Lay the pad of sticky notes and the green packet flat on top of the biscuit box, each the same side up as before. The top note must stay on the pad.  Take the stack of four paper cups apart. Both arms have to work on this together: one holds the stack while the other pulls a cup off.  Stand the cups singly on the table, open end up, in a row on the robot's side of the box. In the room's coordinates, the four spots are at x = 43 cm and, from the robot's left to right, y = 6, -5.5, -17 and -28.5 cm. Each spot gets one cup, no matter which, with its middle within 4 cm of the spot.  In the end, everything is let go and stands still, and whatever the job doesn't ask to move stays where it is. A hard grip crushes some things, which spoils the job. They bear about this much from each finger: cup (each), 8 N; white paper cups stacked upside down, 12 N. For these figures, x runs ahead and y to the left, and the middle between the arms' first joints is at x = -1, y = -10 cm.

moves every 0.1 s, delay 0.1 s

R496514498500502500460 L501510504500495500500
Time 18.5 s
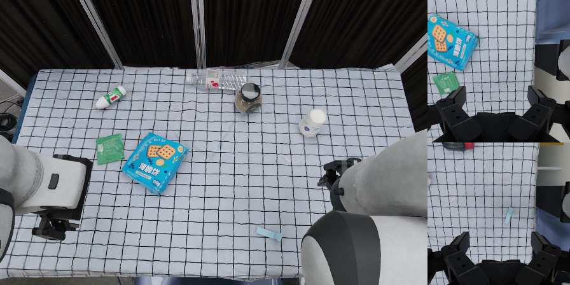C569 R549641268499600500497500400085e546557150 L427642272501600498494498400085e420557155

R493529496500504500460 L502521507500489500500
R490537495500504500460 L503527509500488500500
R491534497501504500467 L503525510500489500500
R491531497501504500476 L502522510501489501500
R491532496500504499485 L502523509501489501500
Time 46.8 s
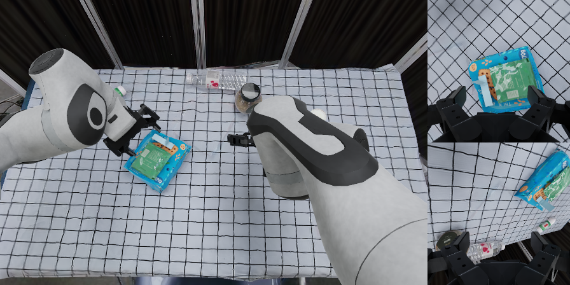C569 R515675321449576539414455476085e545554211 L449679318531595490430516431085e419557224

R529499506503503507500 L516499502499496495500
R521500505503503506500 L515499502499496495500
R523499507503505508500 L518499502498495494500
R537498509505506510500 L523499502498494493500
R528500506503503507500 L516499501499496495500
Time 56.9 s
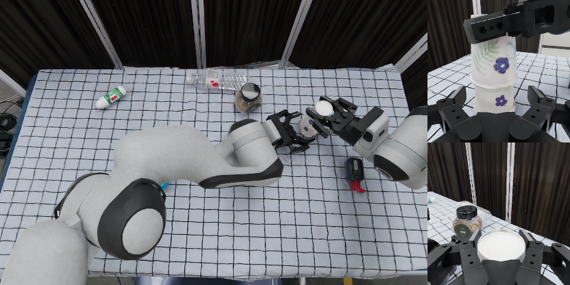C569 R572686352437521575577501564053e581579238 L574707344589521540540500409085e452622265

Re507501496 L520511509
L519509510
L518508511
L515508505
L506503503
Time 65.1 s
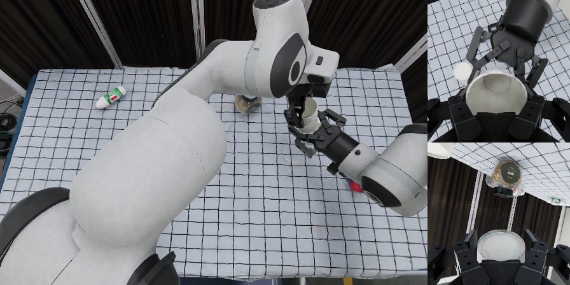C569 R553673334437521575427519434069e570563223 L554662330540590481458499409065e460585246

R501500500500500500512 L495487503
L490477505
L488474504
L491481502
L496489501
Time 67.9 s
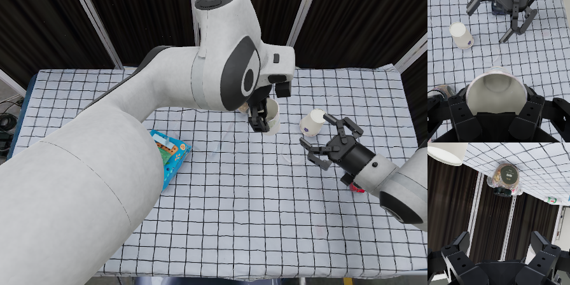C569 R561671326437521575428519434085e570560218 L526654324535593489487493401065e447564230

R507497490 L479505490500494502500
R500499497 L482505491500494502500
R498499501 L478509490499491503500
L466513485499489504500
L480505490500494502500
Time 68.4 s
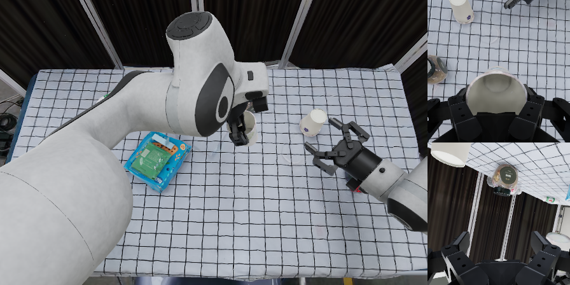C569 R563670323437521575428519434085e570559216 L512659318531595493504491400065e441559222

L483505491500494503500
L477509489500491504500
L466513486500489504500
L479506490500493502500
R499500500492503510500 L482505491500494502500
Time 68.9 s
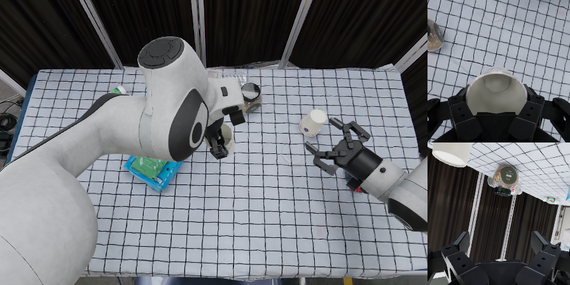C569 R563670323437521575428519434085e570559216 L500662313527596496519491402065e437555216

R499500500483505520500 L477508490499491503500
R500500500481506522500 L466512485499489504500
R500499501490503512500 L479506491500494502500
R500499500490503512500 L483505492500494502500
R500500500484505519500 L478509489500491503500
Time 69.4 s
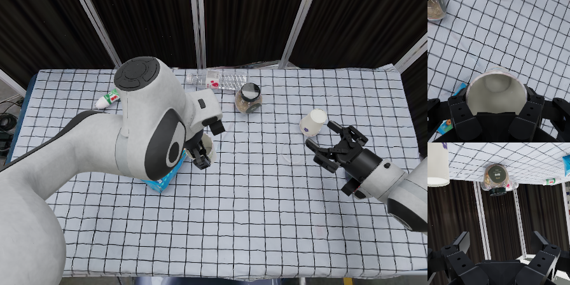C569 R563670323437521575422480440085e570559216 L487666308522597498534491407065e431552210

R500500500482506522500 L466512485500489505500
R500499500490503512500 L479506490500494502500
R500499501490503512500 L482505492500494502500
R500500500484505520500 L477509490499491503500
R500500500482506522500 L466512485499489505500
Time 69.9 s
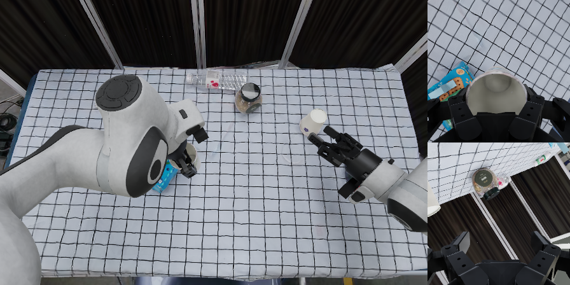C569 R563670323437521575431441458085e570559216 L475670303517599500549492413065e428551206

R500500500490503512500 L480505491500494502500
R499500501490503512500 L483505492500494502500
R500500501483505520500 L477509489500491503500
R500500501481506522500 L466512485500489505500
R500500501490503512500 L480505490500494502500
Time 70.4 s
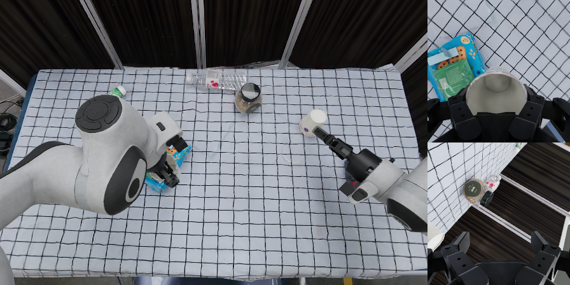C569 R563670323437521575454413486085e570559216 L461675297511599501564494423065e424550202

R500500500490503512500 L483505492500494502500
R500500500484505519500 L477508490499491503500
R500499500482506522500 L466512485499490504500
R500499500490503512500 L480505491500494502500
R500500500489503514500 L484508492500493503500
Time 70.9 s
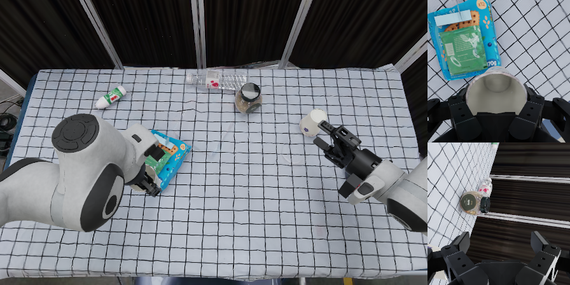C569 R563670323437521575483402513085e570559216 L448679291506600500575496434065e421550197

R500500500481506522500 L479514491499489504500
R500500501482505521500 L473518489499490504500
R500499501481505522500 L481523494500494502500
R500499500478507526500 L490530497501497502500
R500500500484505520500 L494528499
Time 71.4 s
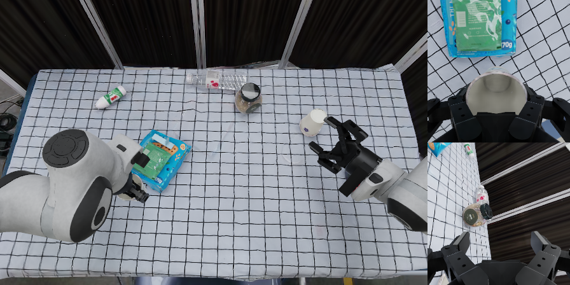C569 R563670323437521575524414545085e570559216 L438687287500600500584499445065e422550199

R500500500484505520500 L497528501
R500500500479507526500 L502528504
R500500500483505520500 L503529503
R507508507489503513500 L503522504
R515518514491503511500 L503511505
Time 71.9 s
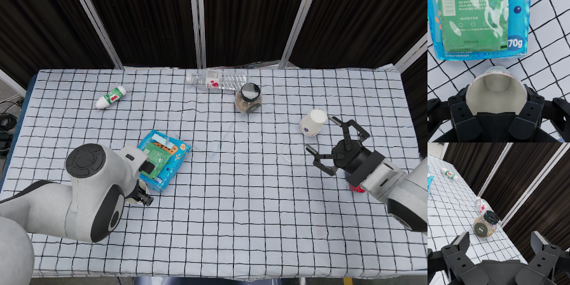C569 R564670323437521575558448563085e572560217 L438703287499600500584501446065e426553214

R520524519491503511500 L502507504
R518524517491502511500 L503508503
R517520517491502511500 L502505502
R517520517491502511500 L502502501
R518523517491503511500e514522520 L501501500500500499520
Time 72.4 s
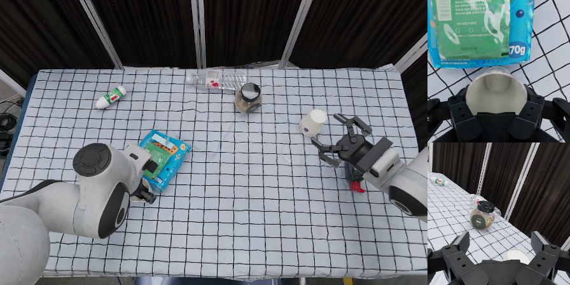C569 R573682331437521575570474566085e582569225 L439706289499600500584501446065e428554218

R518522517491503511500e513523519 L501501500500500499520
R515518516492502510500 L500486500502501498516
R514517515492502510500 L500471501504502496508
R512514510494501507500 L500468498503502495500
R505507505498500503500 L508473499503503494500
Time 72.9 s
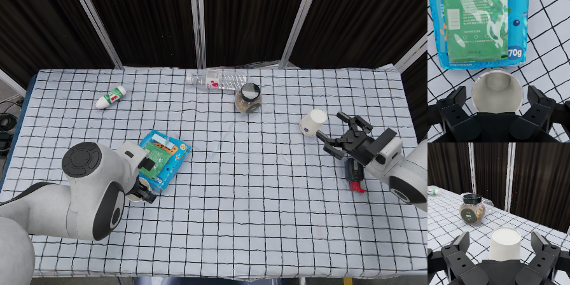C569 R581692339438521575577498564085e588579233 L439698290503600504583499445085e426552212

L517477505506504493500
L518480505505503493500
L521490505505502493500
L527499510505503493500
L536500514507504492500
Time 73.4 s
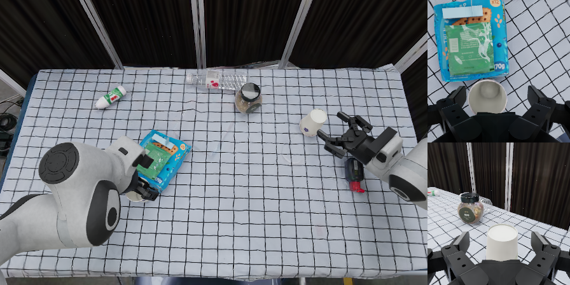C569 R582693340437521575577500564085e589581234 L447689293515598512580495440085e424550202

L521500509504502495500
L518499509504502495500
L524499511505503494500
L537499514506503492500
L522502508503502496500
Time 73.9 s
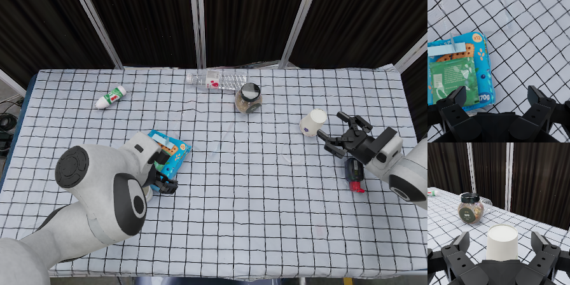C569 R582693340437521575577500564085e589581234 L462688299527594520576492435085e428551207

L518500509504502496500
L523497512506503494500
L536498514507503492500
L522502508504501496500
Re505501497 L518500509504502496500
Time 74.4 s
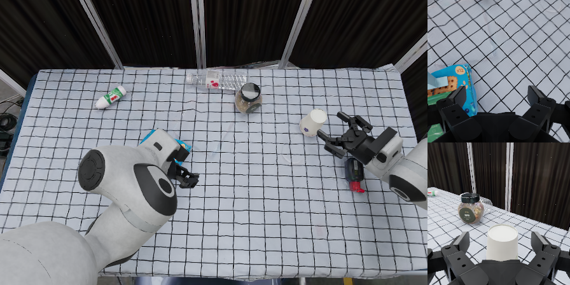C569 R582693340437521575577500564085e589581234 L476688304537589527572491431085e434553213

Re505501496 L524498511505503494500
L536498515507503491500
L521502509504502495500
L518500508504502496500
L524497510505503494500
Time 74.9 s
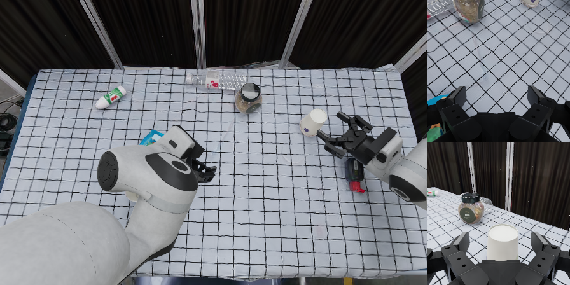C569 R581693340437521575577500564085e590581233 L488687309547582532567490427085e439556218

L535498515507503492500
L520502509504501496500
L519501509504501496500
L526497510505503494500
L535498514507503492500
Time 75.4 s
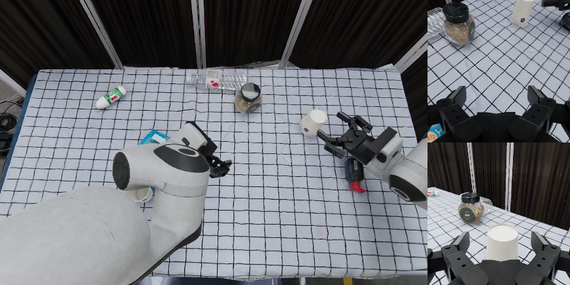C569 R582693340437521575577500564085e590581233 L501686315557574536563490423085e442559223

L519502509504501496500
L518502508504501496500
L526500511505503494500
L535503515507504492500
L519505509504502496500
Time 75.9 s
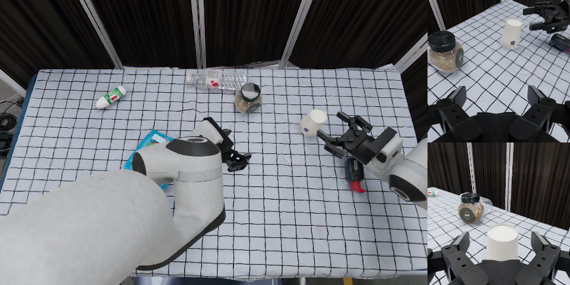C569 R582693340437521575577500564085e591581233 L516686320567563539557490419085e447563228

L517503509504501496500
L525502511506502494500
L535507514507503492500
L519509508504502496500
L517506509504501495500
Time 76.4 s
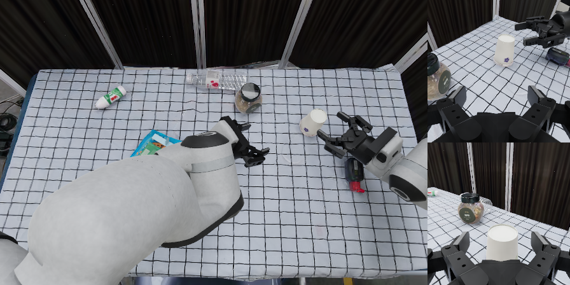C569 R582693340437521575577500564085e591581233 L529689325575552541552492415085e452570235

Re505501496 L523504511506502493500
Re505501496 L533512513507503492500
L519512509504502496500
L518507510504502496500
L523506511506502494500
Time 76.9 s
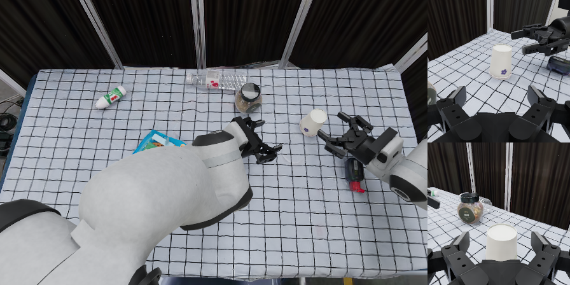C569 R582693340437521575577500564085e592581232 L540693330581541541547494412085e457579242

L529514512506503493500
L519514508504501496500
L514504507503501496500e509513504
L513500507504501496500
L515507506503502497500
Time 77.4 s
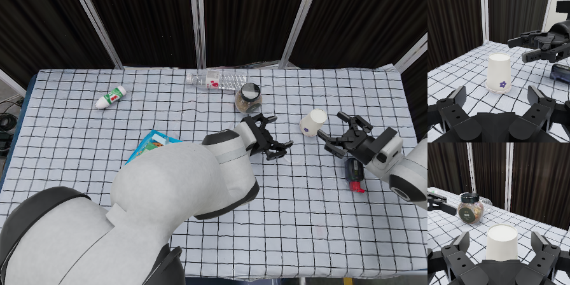C569 R582693340437521575577500564085e592581232 L551696334587529541543497410085e461587247

L512509506503501498500
L509503506503500498500
L507501503502500498500
L506503502501500498500
L506503503501500498500
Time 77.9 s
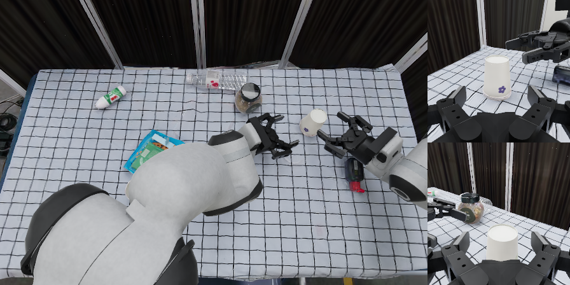C569 R582693340437521575577500564085e592581232 L556699336588524540541499409085e464593249

L506503504502500498500
L506502504
L504502502
hold
hold
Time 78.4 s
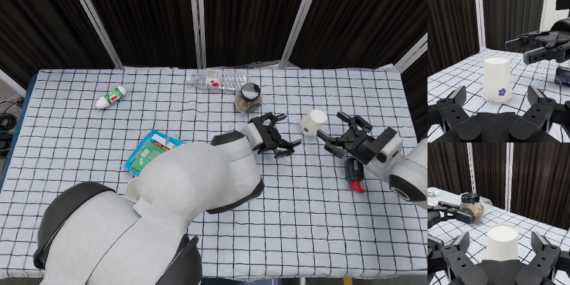C569 R582693340437521575577500564085e592582232 L559700337589521540541500409085e465596250

hold
hold
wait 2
R494507511
R487514522
R481517529
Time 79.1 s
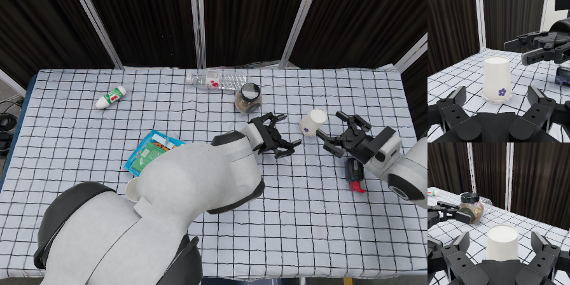C569 R580694342437521575577500564085e592583233 L559700337589522540541500409085e466596250

R480515527
R489507517
R495504510
R499502504
R499502503
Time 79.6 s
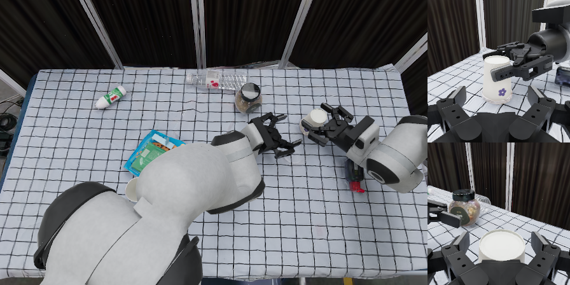C569 R573700351437521575577501564085e591589240 L559700337589522540541500409085e466596250

R499501503500500500466
R500500502500500500466
R500500501500500500469
R500501501500500499478
R500501501500500499487
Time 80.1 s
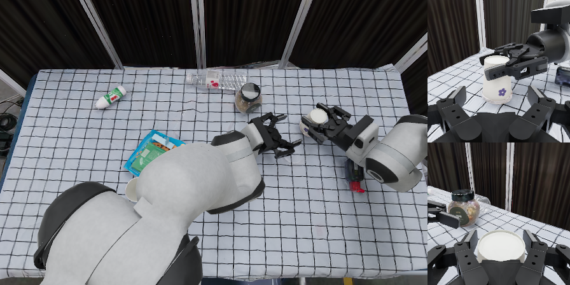C569 R573700352437521575577500564059e591589240 L559700337589522540541500409085e466596250

hold
R500486500
R501473500
R500463499e494476484
R499466498e495478484
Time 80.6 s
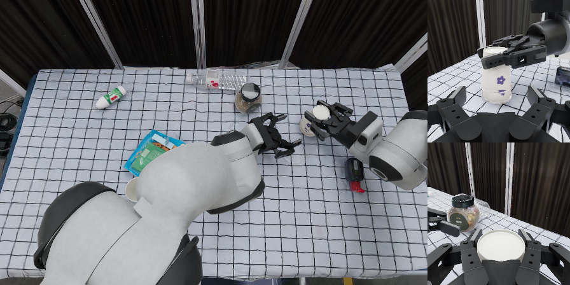C569 R573695352437521575576500564051e590586239 L559700337589522540541500409085e466596250

R499484497
R500497498
R498503499
hold
hold
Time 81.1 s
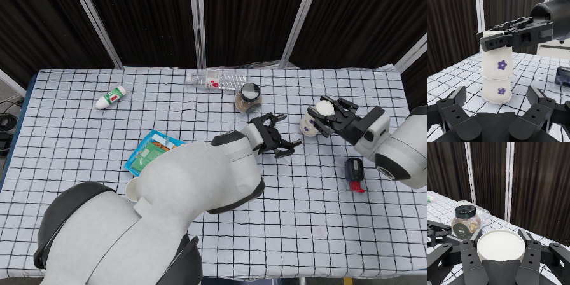C569 R573687352437521575577500564051e588581235 L559700337589522540541500409085e466597250

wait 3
L512505506
L525511512
L522511511
L522512510
L522509513
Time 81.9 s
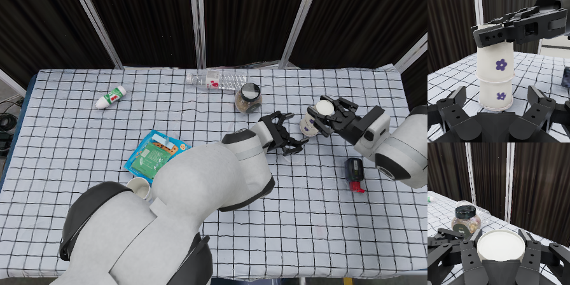C569 R573686352437521575576500564051e588581235 L566704341589521540541500409085e469605251

L520508511
L522512508
L523511511
L520508511
Re505502497 L520510508
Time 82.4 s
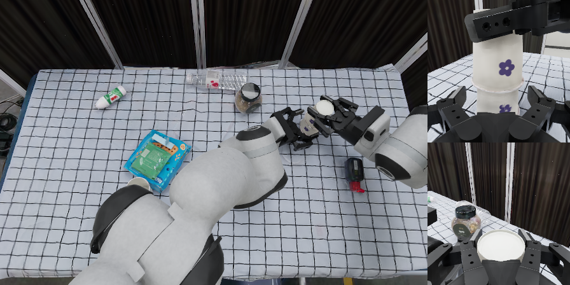C569 R573686352437521575577500564051e588581235 L577708346589521541542500409085e474617252

Re506502497 L519509510
L518508510
L514508505
L506503502
L503499503
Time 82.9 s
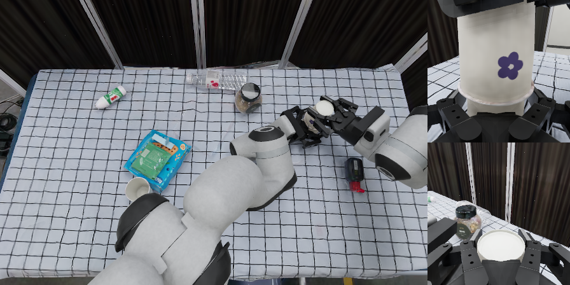C569 R572686352437521575576500565051e590581234 L585712350589521541542500409085e477631251

L502501500500501500472
L502503498500501500472
L502502499500501500475
L502500499500501500484
R500488500 L502500499500501500493
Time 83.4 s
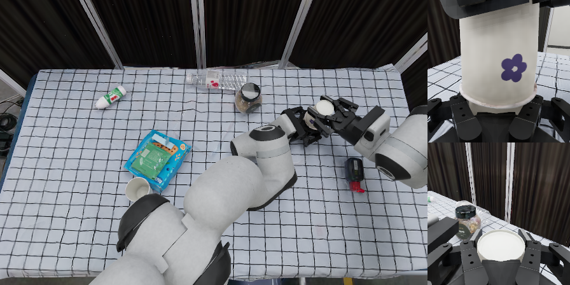C569 R573686352437521575576500564051e589580233 L585712350589521540541500409060e477632251

R500476500
R500468499
R499469498
R499485498515495483500
R500498498530490465500
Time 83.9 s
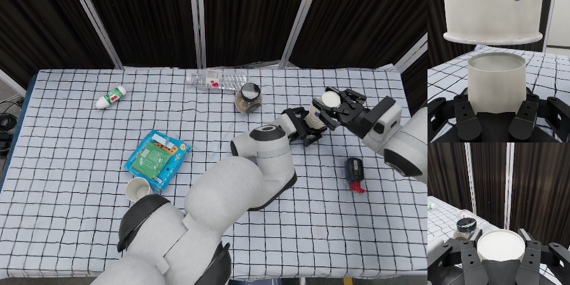C569 R573674353437521575575492565051e586575230 L585712350589521540541500409056e477632250

R500504498532489462500
R500502499520494477500
R500499500520494476500
R499499499529490466500 L500501500500500500528
R499500499519494477500 L500501500500500500528
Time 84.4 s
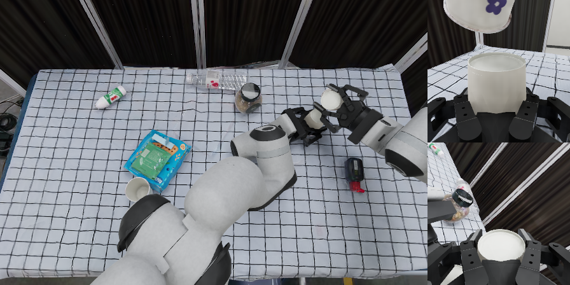C569 R573674352437521575539425554051e586574229 L585712350589521540541500409058e477632251

R500500499520493477500 L500500500500500500525
R500500499526491470500 L487492495500503503517
R500500499525492472500 L474489489500506507508
R499501499523493474500 L466486485499507508500
R499500500522493474500 L468486484500507508500
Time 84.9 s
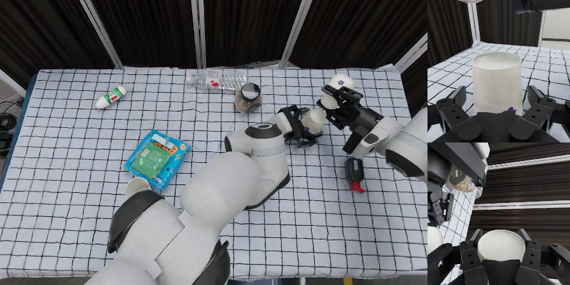C569 R573674352437521575487402516051e585574230 L579710348590527535536503407085e476622251

R499500500523493473500 L471490481500508509500
R500500499522493473500 L470489482499508508500
R500500499523493473500 L470485484499508508500
R500500499524492471500 L471484484500509509500
R500500499522493475500 L475485485500508509500
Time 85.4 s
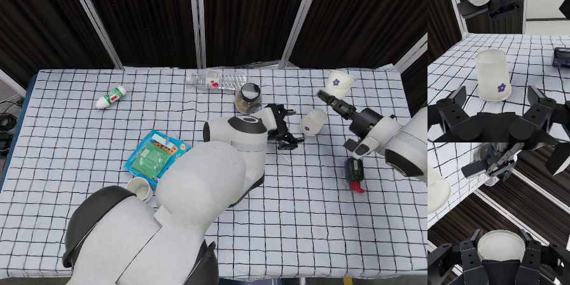C569 R573674352437521575441425471051e585574230 L563703340588541523521508403085e470601249

R500500499523493474500 L476483485499508509500
R500500499526492470500 L476482484499509510500
R499500499521494475500 L479483486499508509500
R490499491513496485500 L478482487500508509500
R481499482509497489500 L477483485500509511500
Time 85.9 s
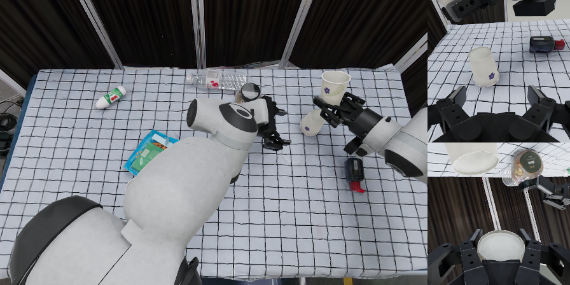C569 R572674352437521575422478441051e584573230 L551694334582556510505510401085e466587243

R479499480507498491500 L479482486499508509500
R479499479509498490500 L481477489499509510500e487479490
R478499478511497488500 L480479489500511512500
R482499482507498493500 L485483494500508509500
R482498482507498492500 L490480498499507508500
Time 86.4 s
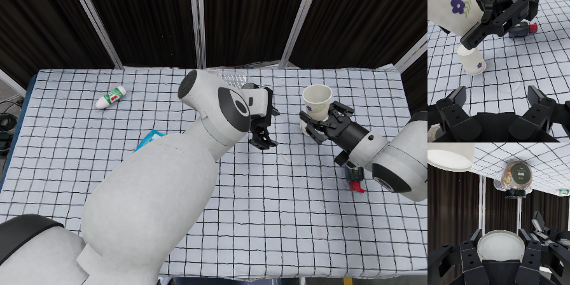C569 R561675341437521575424503435051e579568226 L540683329570571497487509401085e461577238

R480498480510497488500 L492481500500510511500
R482500481507498492500 L497480502500508509500
R492499492502500498500 L501477507499507508500
R502497502e496499501 L501483509499508510500
L504479512500508510500
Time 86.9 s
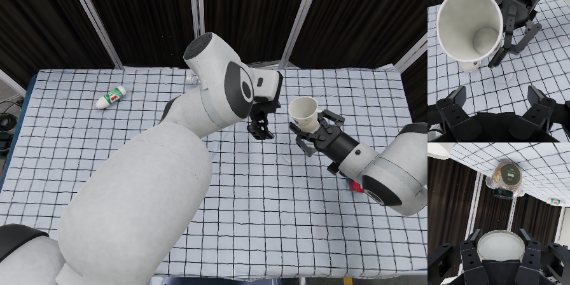C569 R554674335437521575428518434051e574564223 L538673331557582488471506404085e461576236

L505481510500506507500
L503490506499505505500
L504493507500504504500
L504492506500503503500
L502493504500503503500
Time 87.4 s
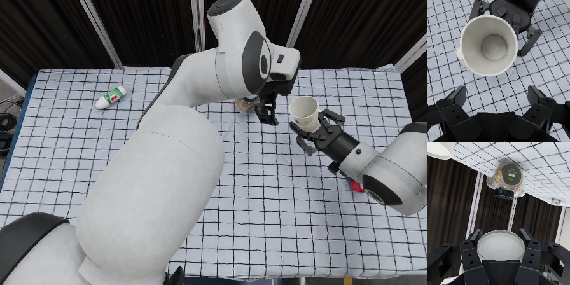C569 R554674335437521575427518434051e574564223 L540665336545588484462502407085e463581240

L501494503499503502500
L502495504499502502500
L502495504500502502500
L503494504500503502500
L502496501
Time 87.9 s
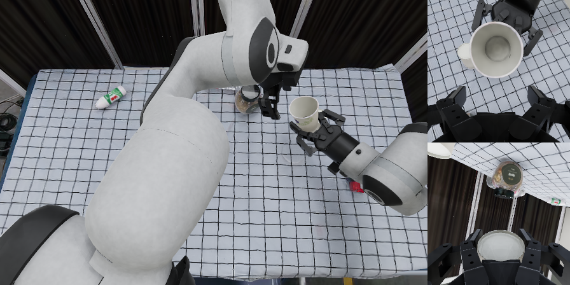C569 R554674335437521575427518434051e574564223 L541662338541590482459500409085e464584242

hold
hold
hold
hold
hold
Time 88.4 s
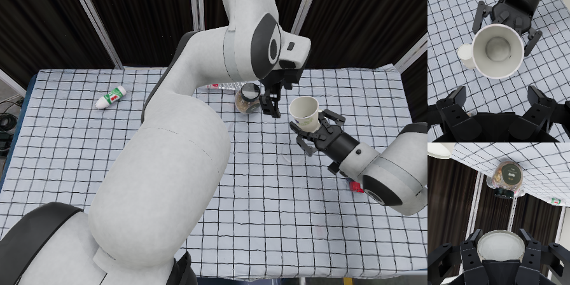C569 R554674335437521575427518434051e574564223 L541661338540590481458500409085e465585243

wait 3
L513502494
L527504488
L525504490
L520503493
L516502495
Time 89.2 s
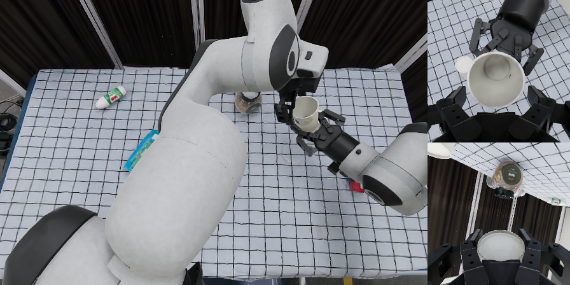C569 R554674335437521575427518434051e574564223 L550662333540590481457500410085e468587241

L516502494
L513503495
L503502500500499501478
L500500502500499500478
L500500501500500500481
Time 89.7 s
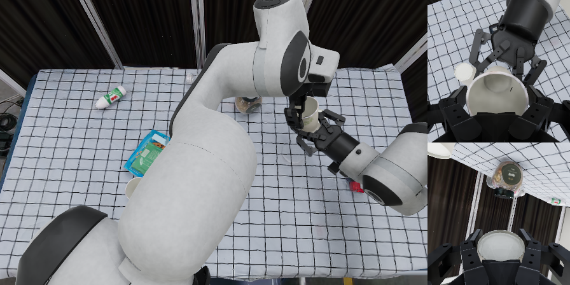C569 R554674335437521575427518434051e574564223 L555663331540590481458500409077e469588241

L500500501500500500490
R500500500500500500534
R500501500500500500534
R500501500500500500531
R500500500500500500523
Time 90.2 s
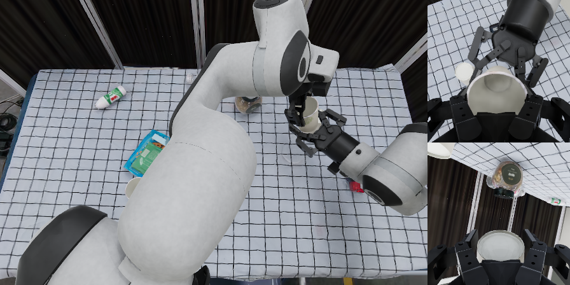C569 R554674335437521575427518434066e574564223 L555663332540589481458500409062e469588241

R500500501500500500514 L495487502
R500500501500500500506 L490477505
L488474504
L491482502
L496489501
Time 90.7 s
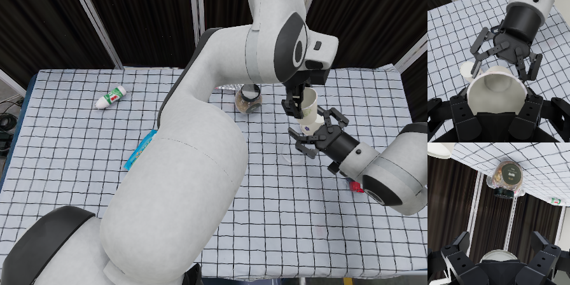C569 R554674335437521575427518434085e574564223 L551655333541589481458500409062e467586241

L497489501
L496489501
L496491501
L498494501
L498494501
